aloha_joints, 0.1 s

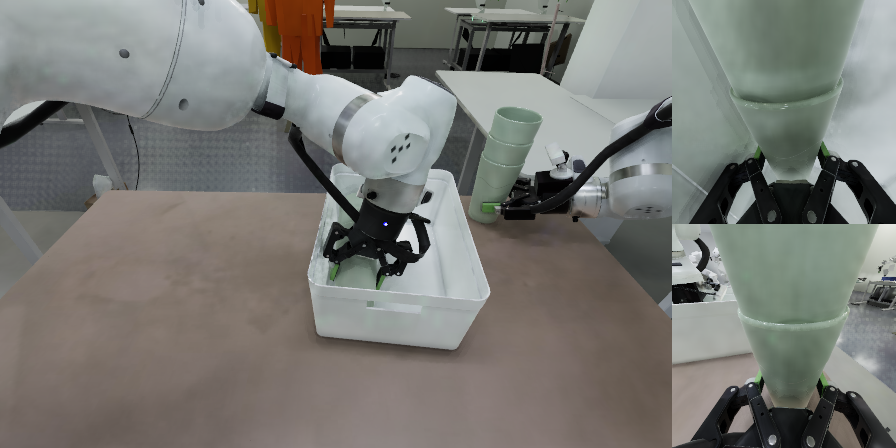R joints -8 36 -8 -105 89 101 -138, 678 -352 49, 34 90 -26, 94 -35 0, 75. L joints -37 34 -13 -87 11 102 -49, 428 -33 32, -16 27 -95, -6 -96 -27, 75. Camera 16 11 494, 78 -2 -62, -1 -100 2
[-0.639, 0.592, -0.227, -1.518, 0.199, 1.774, -0.859, 0.90, -0.147, 0.631, -0.148, -1.825, 1.547, 1.757, -2.409, 0.90]

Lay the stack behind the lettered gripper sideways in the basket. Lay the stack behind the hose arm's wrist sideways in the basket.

[-0.640, 0.591, -0.228, -1.523, 0.196, 1.783, -0.861, 0.42, -0.147, 0.631, -0.148, -1.825, 1.547, 1.757, -2.409, 0.41]
